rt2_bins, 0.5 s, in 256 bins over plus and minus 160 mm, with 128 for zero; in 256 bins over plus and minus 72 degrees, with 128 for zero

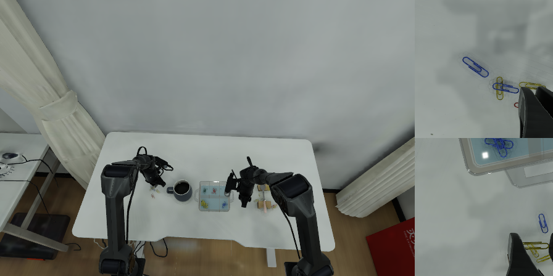R 314 -134 84, -5 -2 -100, 98 -18 -4, 31. L 382 297 48, -4 0 -100, -51 -86 2, 8. Camera -84 10 1135, 57 3 -82, 4 -100 -1

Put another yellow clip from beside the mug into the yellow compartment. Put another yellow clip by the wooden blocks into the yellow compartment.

0 88 219 130 128 127 140 255 128 128 128 128 128 128 255
